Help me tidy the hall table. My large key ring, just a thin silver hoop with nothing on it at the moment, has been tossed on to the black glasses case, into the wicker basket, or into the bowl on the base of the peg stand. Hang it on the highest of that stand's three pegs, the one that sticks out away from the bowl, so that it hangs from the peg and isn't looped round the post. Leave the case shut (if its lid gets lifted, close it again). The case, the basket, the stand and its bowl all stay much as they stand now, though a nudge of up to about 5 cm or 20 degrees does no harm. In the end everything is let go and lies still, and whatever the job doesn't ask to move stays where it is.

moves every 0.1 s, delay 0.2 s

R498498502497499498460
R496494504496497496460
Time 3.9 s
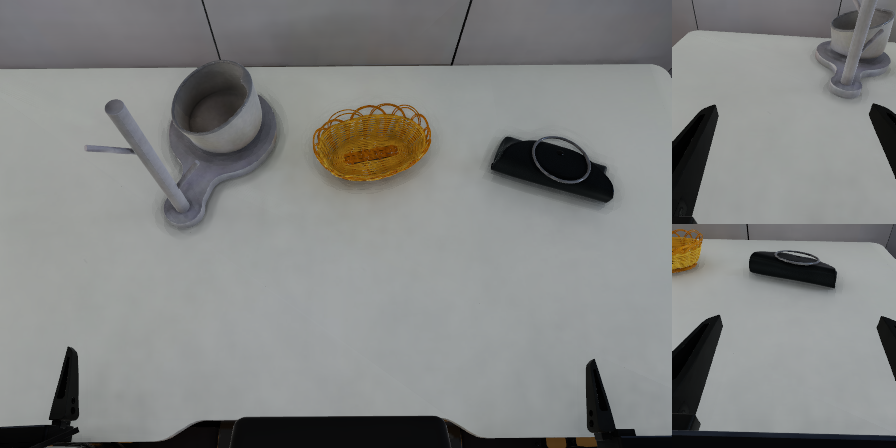C566 R581637265500502600600499500098 L414635269496501600600495504097

R493492508492496493460
R491492512489494492460
R493491517486494491463
R491492520484492490479
R489493524483490489493
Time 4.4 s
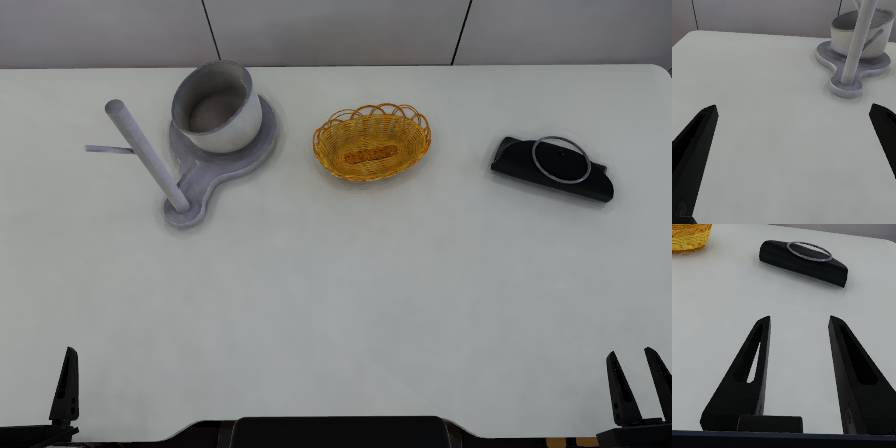C566 R578634268493513599599489508030 L414635269496501600600495504097

R491495527483491489500
R494498529483490489500
R502499532484494490500
R504500534484494491500
R500502535483490490500
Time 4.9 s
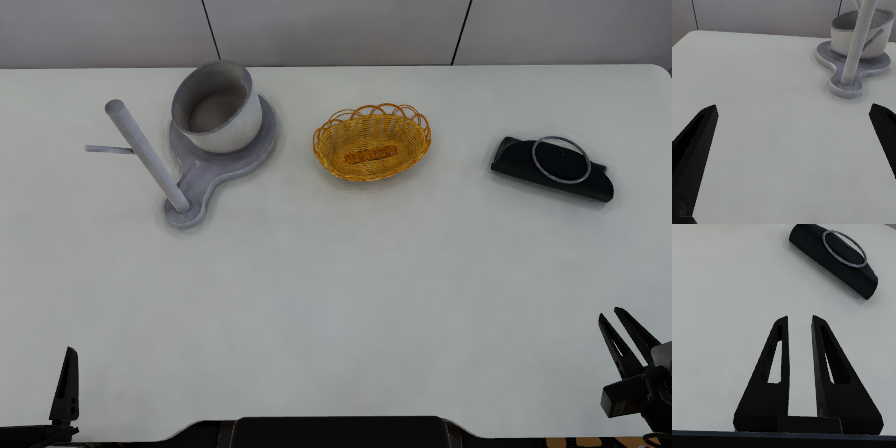C566 R573629278481536591592474530016 L414635269496501600600495504097

R502504537484490490500
R503506538484489491500
R504509539484489492500
R506510541485489492500
R506513542485488492500
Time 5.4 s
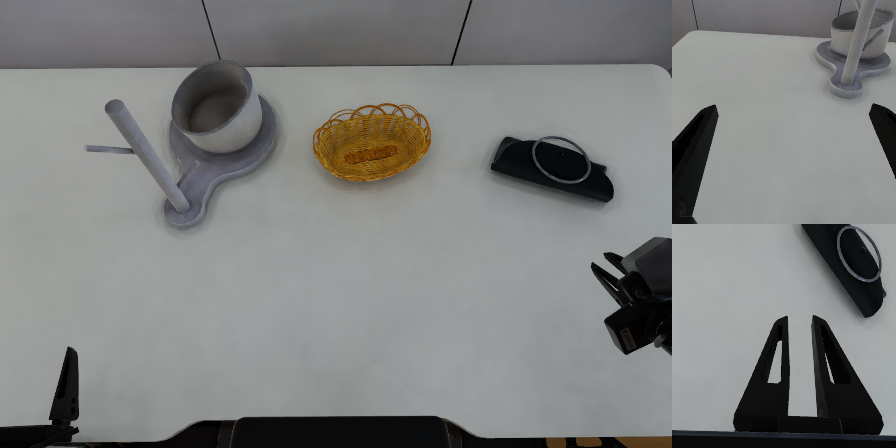C566 R573629293474559576578467552016 L414635269496501600600495504097

R507514541485488492500
R506512528490493495500
R506513528491493495500
R507512531490489493500
R506507527493493495500
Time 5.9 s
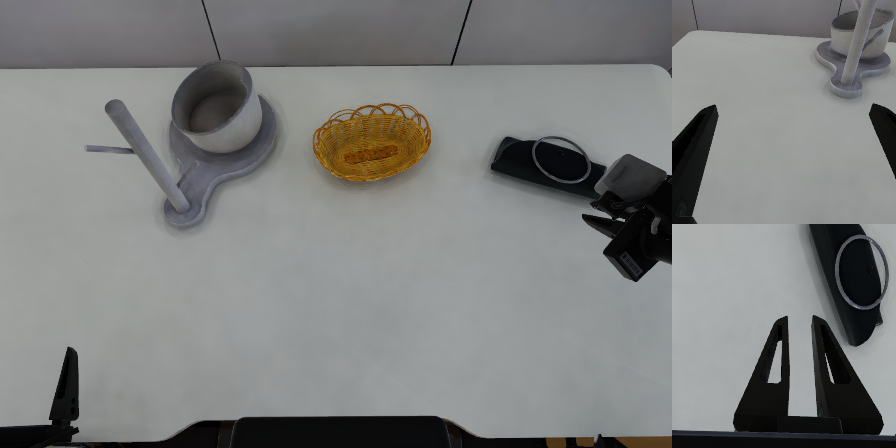C566 R575632309470576558562469572016 L414635269496501600600495504097

R506514524492494496500
R506515522492493495500
R506510526494493495500
R504512517494495496500
R503512513495497497500
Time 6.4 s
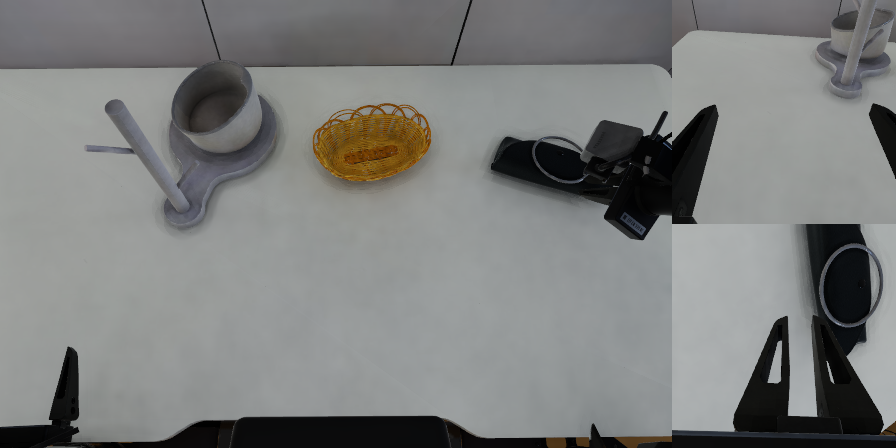C566 R577635320470584545548472583016 L414635269496501600600495504097

R502511510497498497500
R501510510498498497500
R501509508498498497500
R501507507498499497500
R501506506498499497500
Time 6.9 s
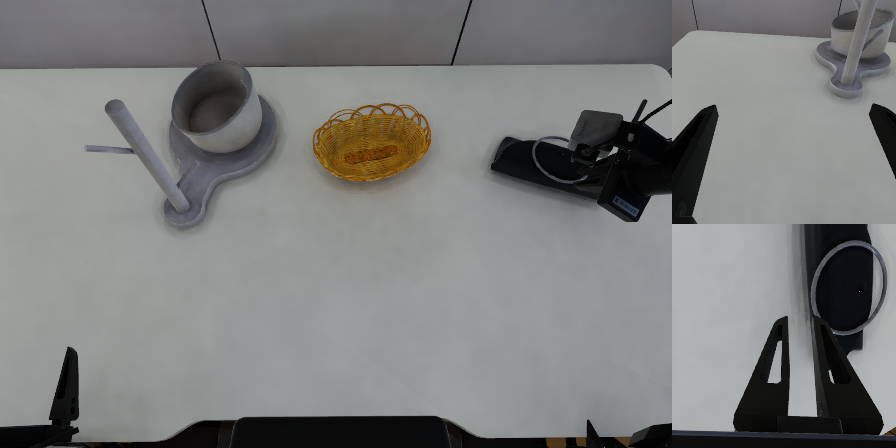C566 R578640325473588538543476587016 L414635269496501600600495504097

R500506507499498498500
R500505506499498498500
R500503504
R500501503
hold
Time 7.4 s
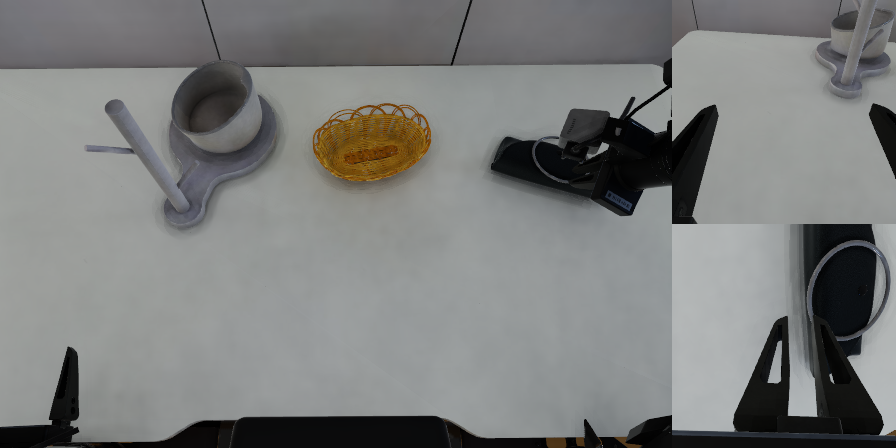C566 R578643327475590535540477589016 L414635269496501600600495504097

hold
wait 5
R501505502500499497500
R502510504499498495500
R502517507497497492500
R502521508496497491500
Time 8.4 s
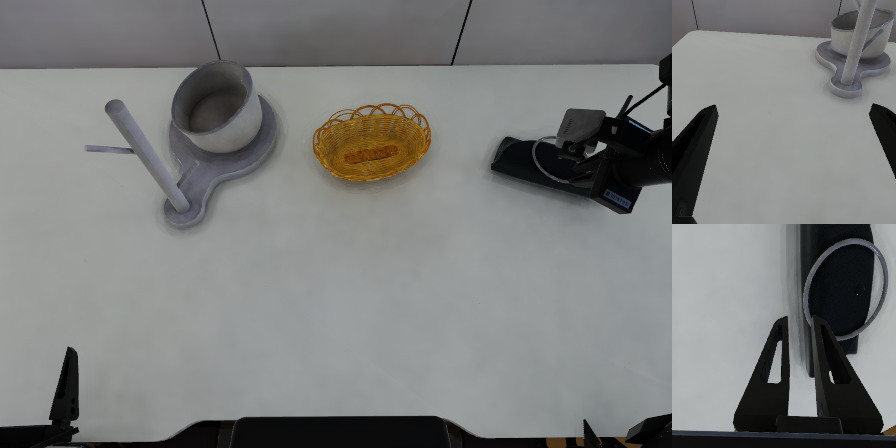C566 R579643328477591535538476589016 L414635269496501600600495504097

R501519507496497492500
R500517505498498496500
R499514504499499498500
R499512503
R499510502
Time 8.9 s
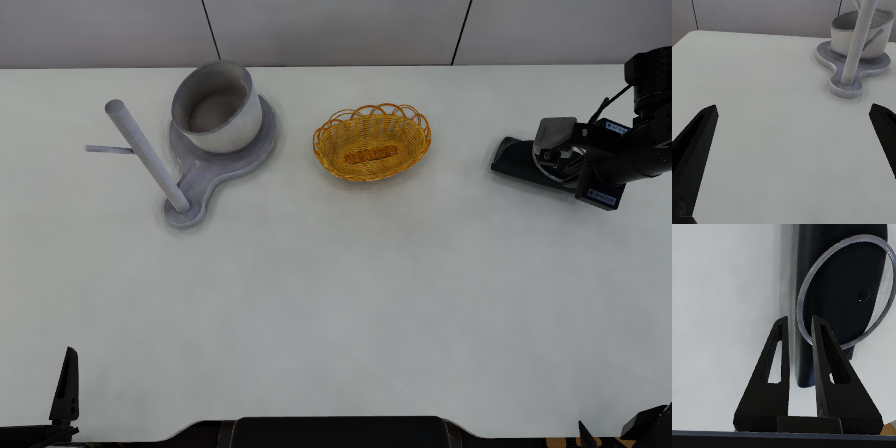C566 R580651331487594531532474591016 L414635269496501600600495504097

R500508502499499499500
R500508501
R499508502
R499509502
R499506501
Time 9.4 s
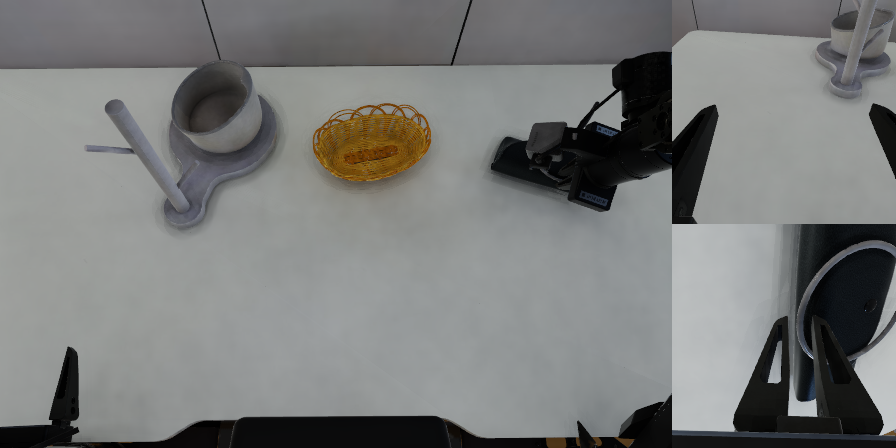C566 R580654332488595530530475592016 L414635269496501600600495504097

R500504499
hold
hold
hold
hold
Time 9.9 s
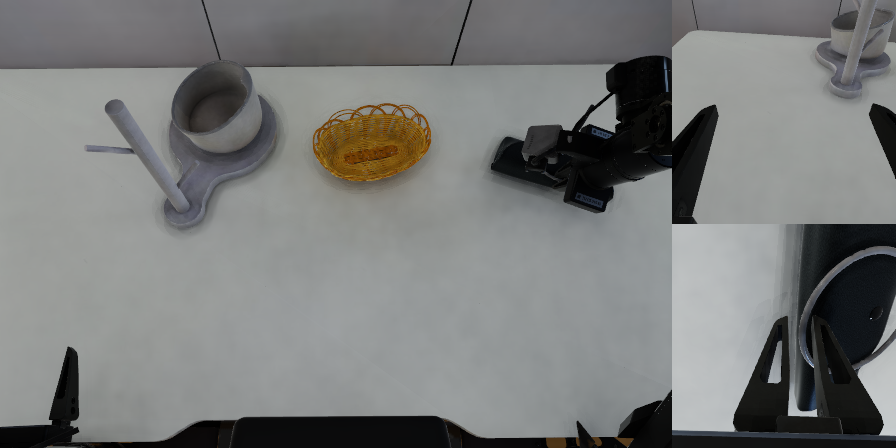C566 R579656332488595530530475592016 L414635269496501600600495504097

R500500500500501500483
R500500500500501500483
R500499500500500500494
hold
hold
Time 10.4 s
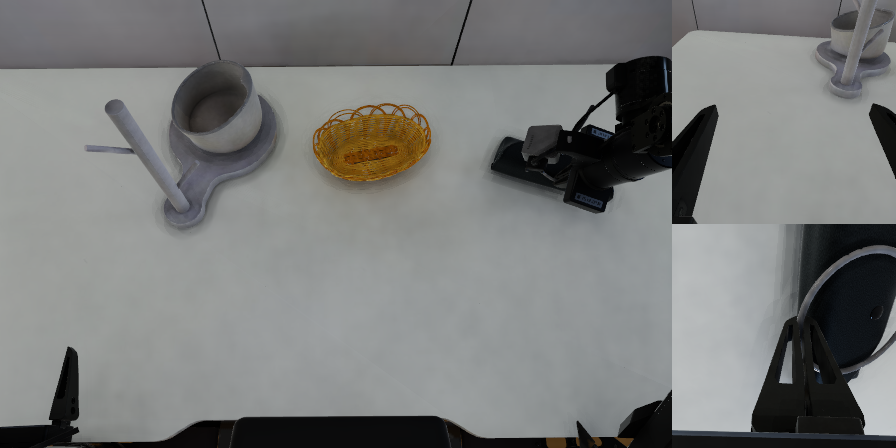C566 R579656332488595530530475592005 L414635269496501600600495504097

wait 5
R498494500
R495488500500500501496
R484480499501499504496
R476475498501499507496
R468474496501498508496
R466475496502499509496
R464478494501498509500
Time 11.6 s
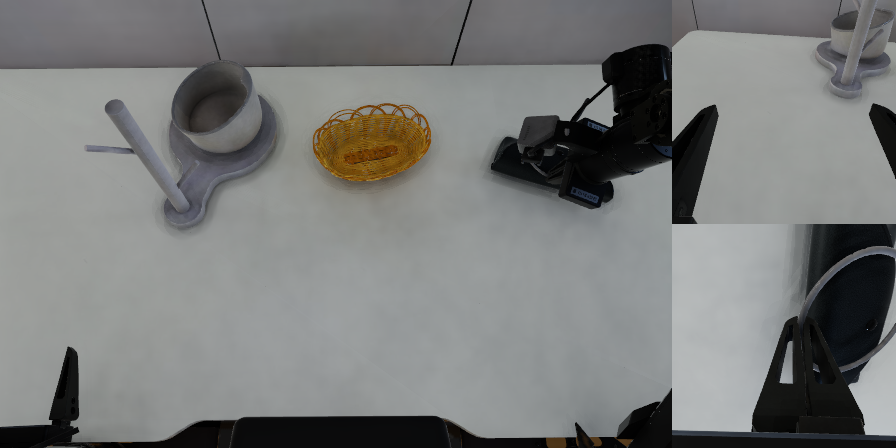C566 R573650331482594528532479592002 L414635269496501600600495504097

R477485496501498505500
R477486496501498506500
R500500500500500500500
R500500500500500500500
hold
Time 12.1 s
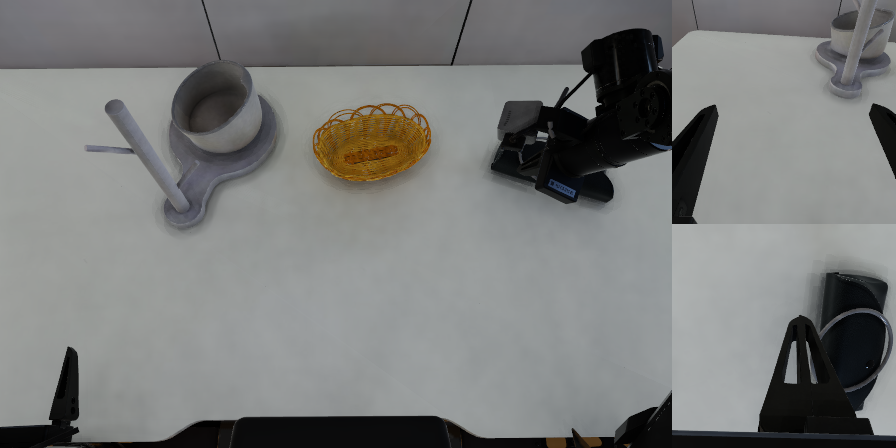C566 R561643329471592528532481593000 L414635269496501600600495504097

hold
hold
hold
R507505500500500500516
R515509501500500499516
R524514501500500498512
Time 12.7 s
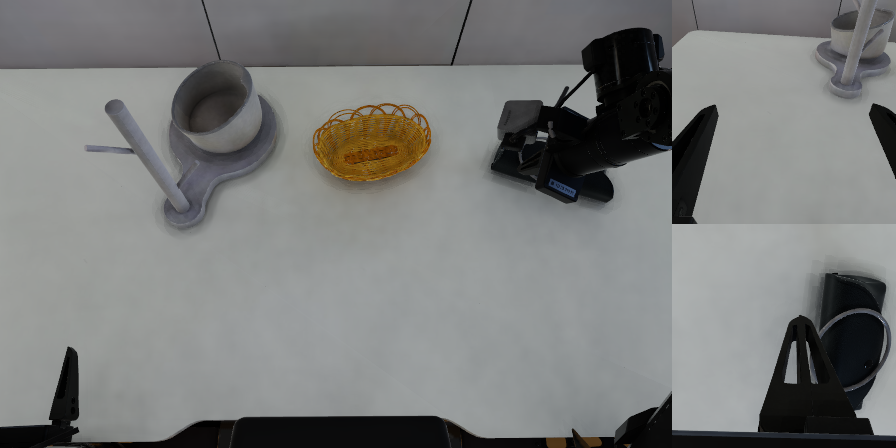C566 R561643329471591529532481593001 L414635269496501600600495504097

R527515501501500498500
R525514500
R518509500500501499500
R511510501
R507512502
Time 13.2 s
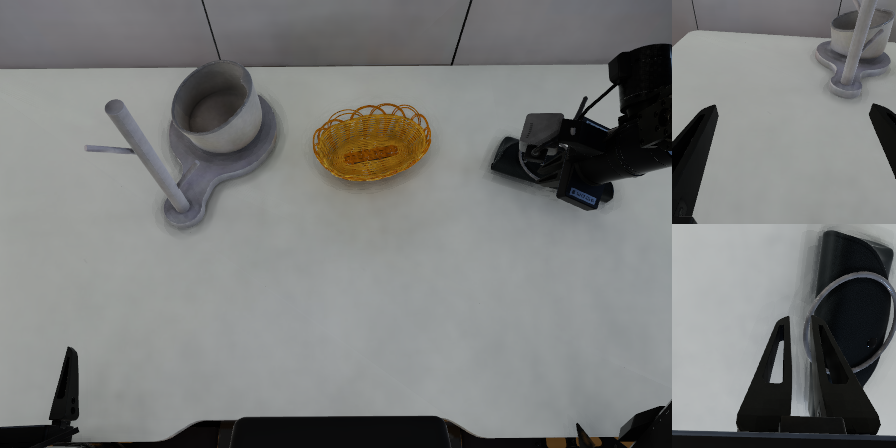C566 R570648330473592529531479593015 L414635269496501600600495504097

R506513501499500499500
R505511501
R504509502
R503509502
R502509502
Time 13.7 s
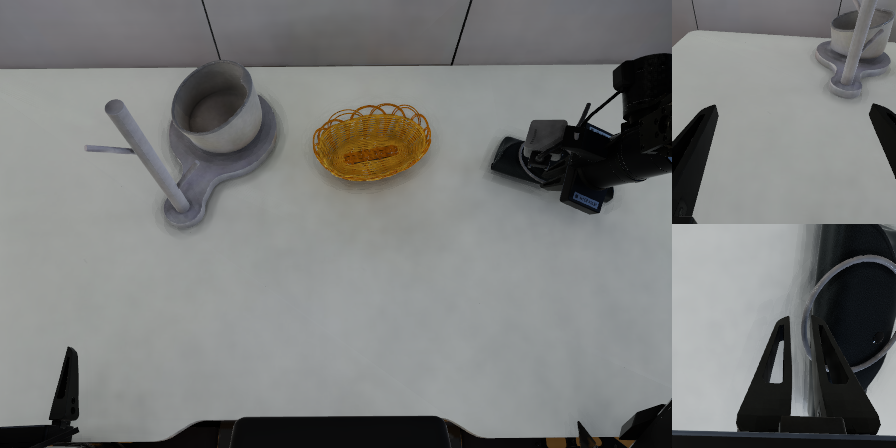C566 R573652330474592530531479593015 L414635269496501600600495504097

R500510502
R500508502
R500505501
R501503500
hold
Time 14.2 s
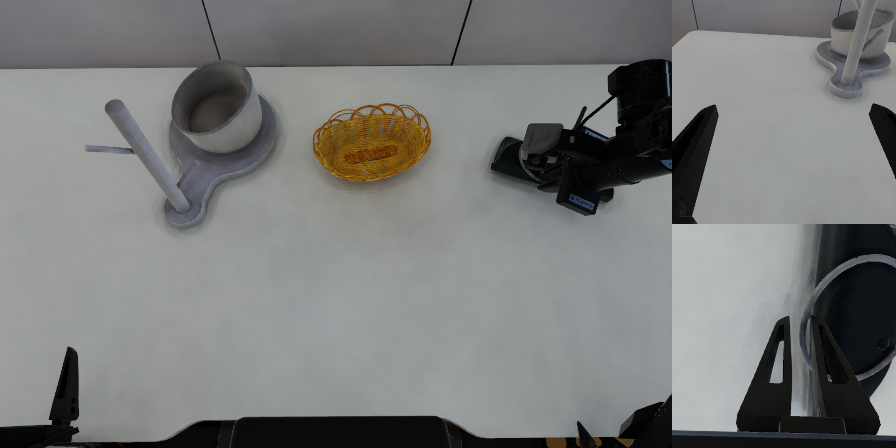C566 R573655331474592530531479593015 L414635269496501600600495504097

hold
R500501500500500499485
R500501500500500499485
R500501500500500500495
hold
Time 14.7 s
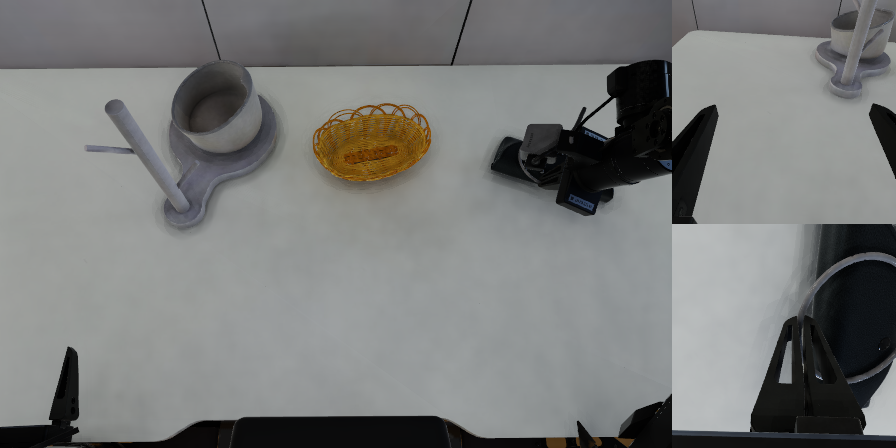C566 R573656331474592530531479593005 L414635269496501600600495504097

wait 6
R497494499
R495487499
R483480497499499503496
R474474497500499506496
R466475495500499507496
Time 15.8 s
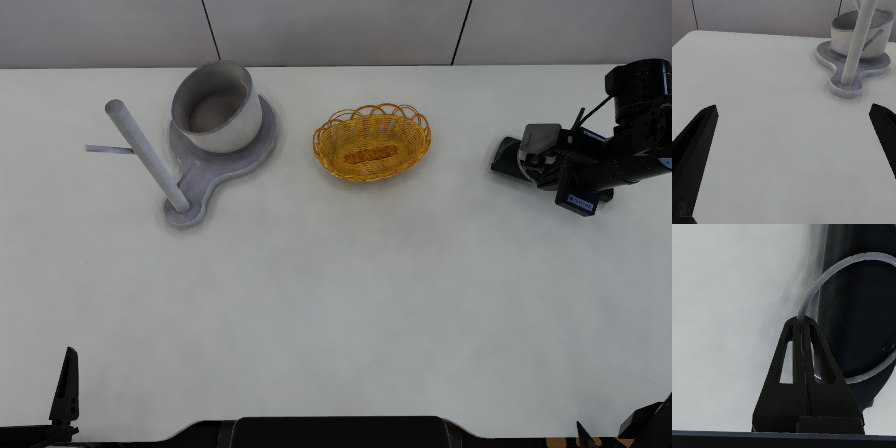C566 R572654330474592528532481593004 L414635269496501600600495504097

R464477493501499507496
R462478493501498507496
R475484495501498505496
R475485495501499505496
R471484493500500507496
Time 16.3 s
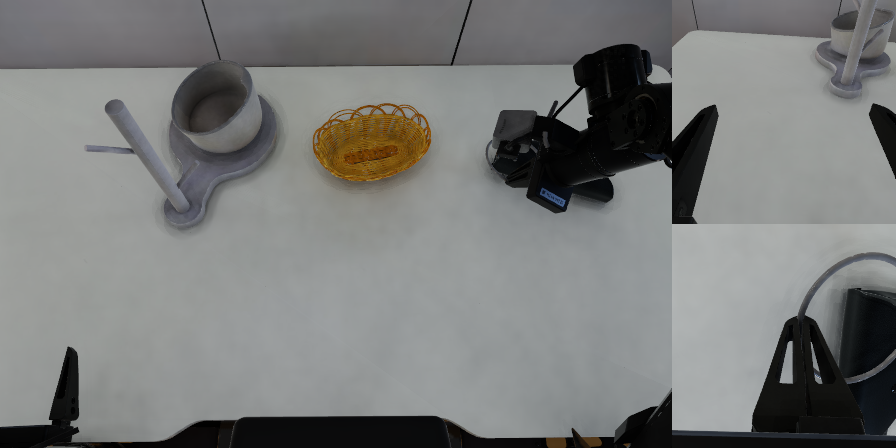C566 R557647327464590524533488594004 L414635269496501600600495504097

R462481491500498508496
R474485494501498505496
R474485494501499505496
R470484492499500507496
R463481490500498508496
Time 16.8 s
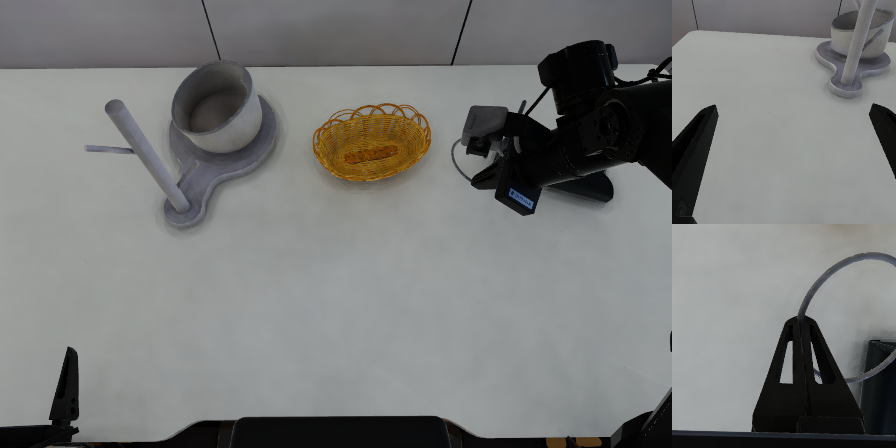C566 R544642324455587522533494594004 L414635269496501600600495504097

R474485494501498505496
R474485495501498505496
R469483494500499507496
R463481491500498508496
R474486494501498506496
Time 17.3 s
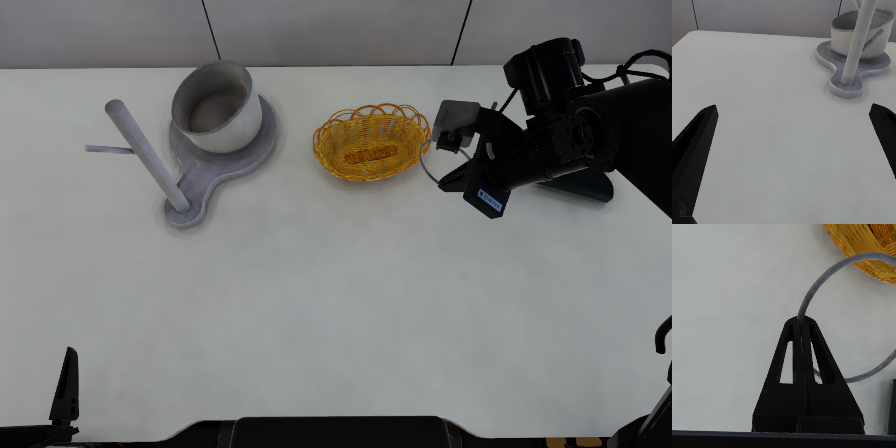C566 R531637321447583519534500594004 L414635269496501600600495504097

R474485494501499506496
R470483493500500507496
R463479490500498509496
R474484493501498506496
R475485494501498506496
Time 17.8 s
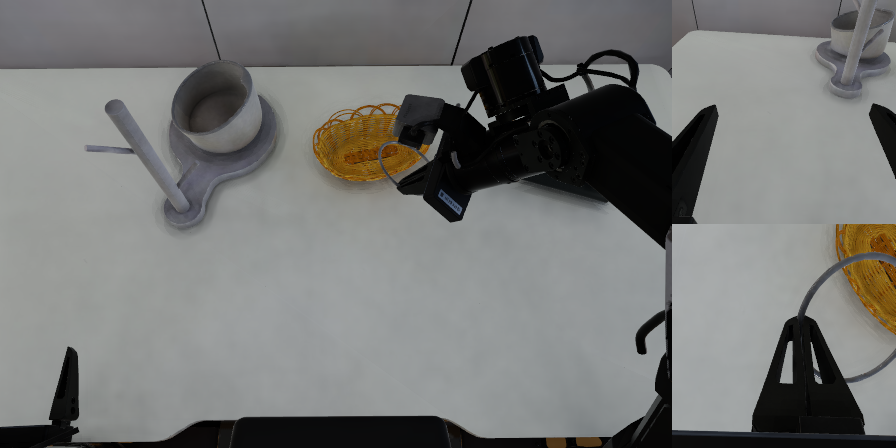C566 R517632317438577516533507594004 L414635269496501600600495504097

R470483493500499507496
R463481490500498509496
R474486492500498506496
R475487492500498506496
R470485492499499507496
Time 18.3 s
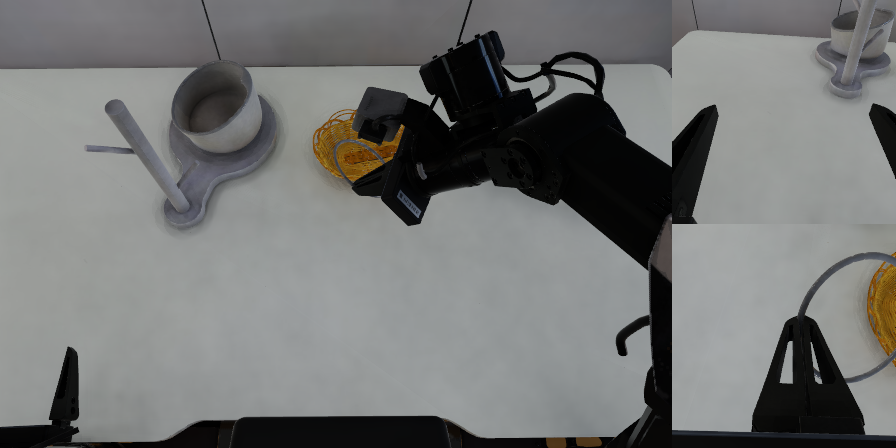C566 R503625313430570514531512594004 L414635269496501600600495504097

R463482489499498509496
R474486492500498506496
R475487492500498506496
R470485491499499507496
R464483488499498509496
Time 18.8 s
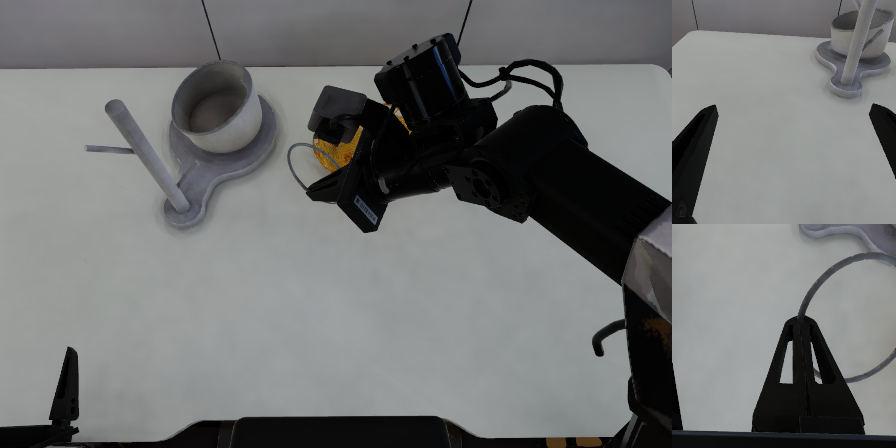C566 R490620309423563511528517594004 L414635269496501600600495504097

R474488490500498506496
R475488491499498506496
R470485490498498508496
R464482488499498510496
R475488490500498506496
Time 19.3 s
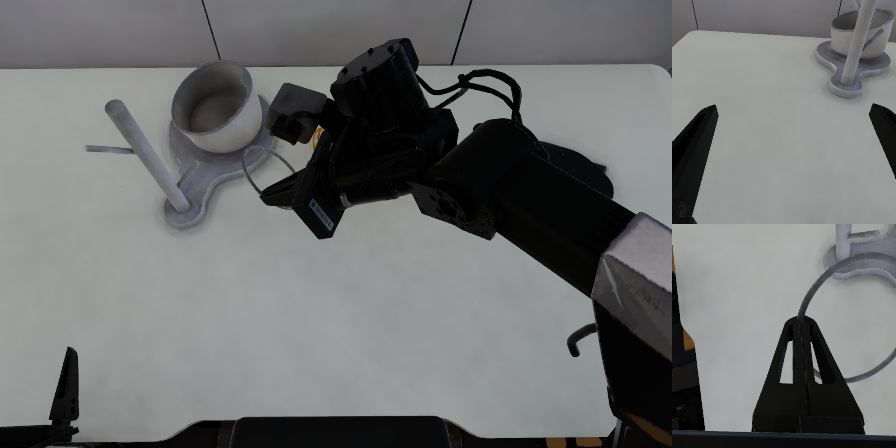C566 R477615305417555509525524594004 L414635269496501600600495504097

R475488490500498506496
R471485490498499508496
R464484487498498510496
R475490490499498507496
R475491491499498507496
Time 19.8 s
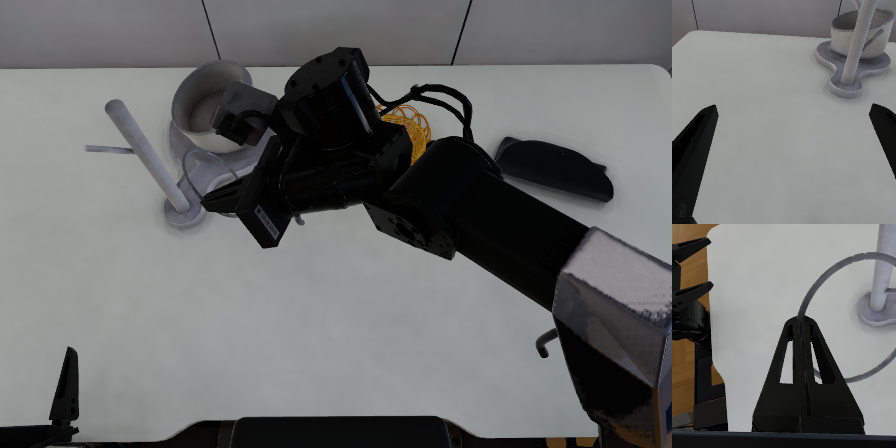C566 R463609300410544505520530593004 L414635269496501600600495504097

R471487491498499509496
R464484488499498511496
R474490490500498507496
R474493492499499508496
R468491493497500511496
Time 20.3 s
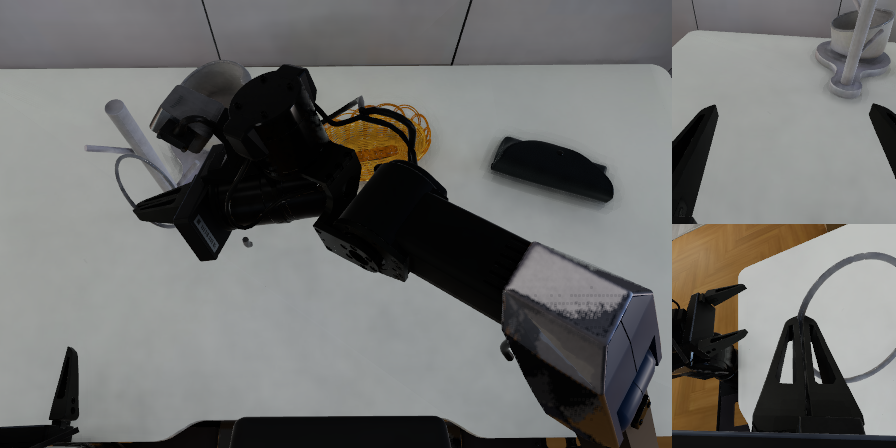C566 R450604295405532501513536592004 L414635269496501600600495504097

R462489492497499512496
R474495493499499507496
R474501501498501509496
R468501507496502514496
R471503507498502513496
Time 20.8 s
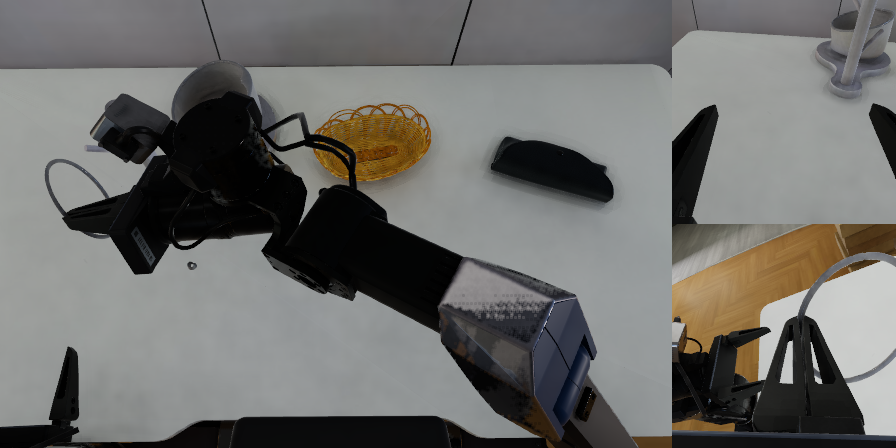C566 R436600292401517500507541591004 L414635269496501600600495504097

R477515512497502510496
R483518519497503510496
R486514522498504510496
R491513518498504507496
R497511515499503505496
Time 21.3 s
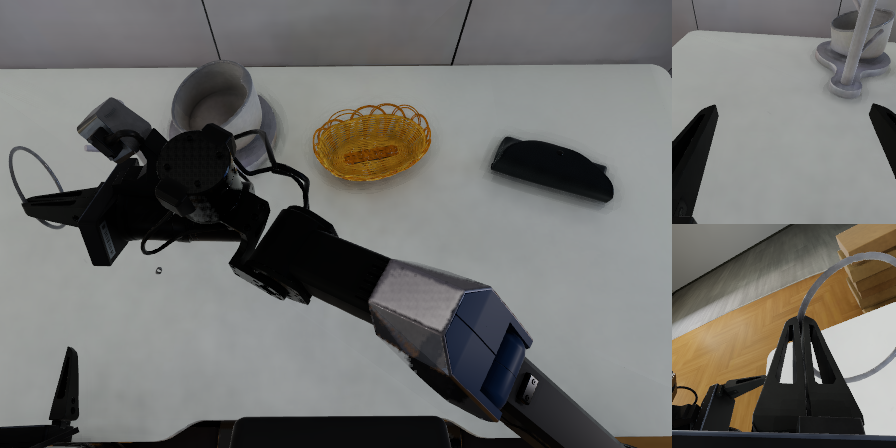C566 R426602297400496503501547588004 L414635269496501600600495504097

R501508513499502504496
R504504513500502504496
R504501512500502503496
R504501510500502503496
R504500509500502503496
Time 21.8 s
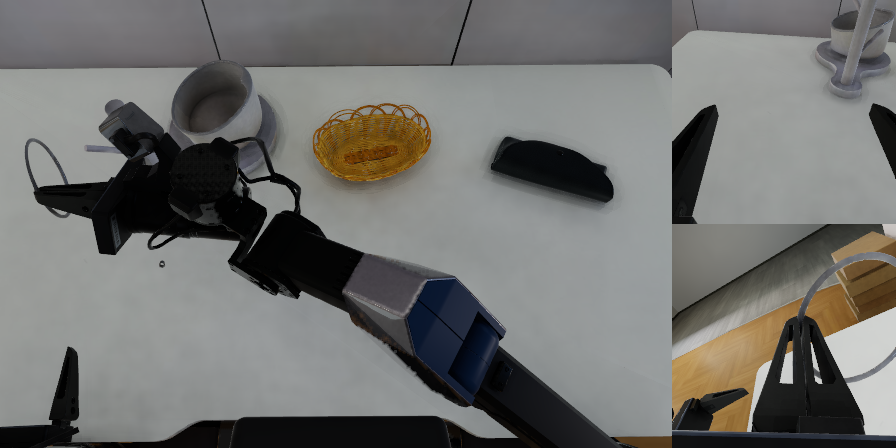C566 R424608303401489507501549587004 L414635269496501600600495504097

R504501509500502503496
R503501510500502503496
R503499507
R502498505
R502496503
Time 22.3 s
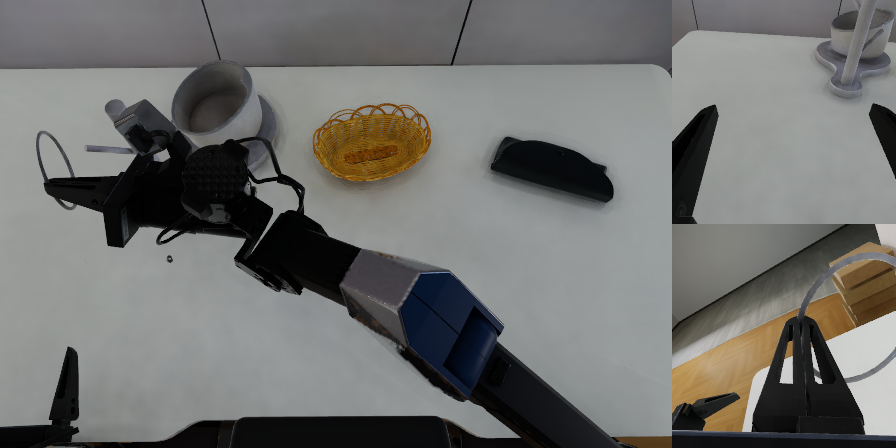C566 R425609306401486509501549587004 L414635269496501600600495504097

R502494502
R502494502
R502493502
R502495502
R501497501
R500498501
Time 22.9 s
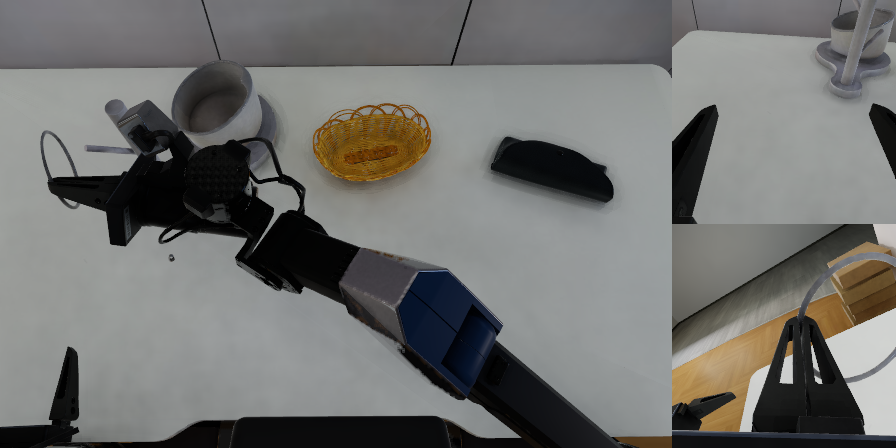C566 R425610307401486510501550587004 L414635269496501600600495504097

hold
hold
hold
hold
R508504506
